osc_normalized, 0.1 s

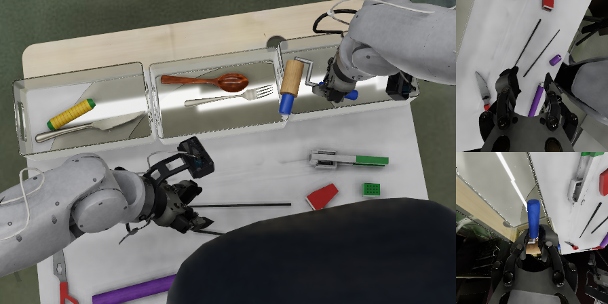R 438 -195 114, -1 15 -99, -93 37 6, 18. L 245 78 121, -16 -58 -80, -82 -37 43, 48. Camera 187 34 1117, 16 -2 -99, -15 -99 0

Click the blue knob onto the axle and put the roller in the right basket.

[0.069, -0.053, -0.008, -0.018, -0.022, 0.063, 1.00, -0.022, 0.014, -0.009, 0.004, -0.020, -0.013, 0.19]
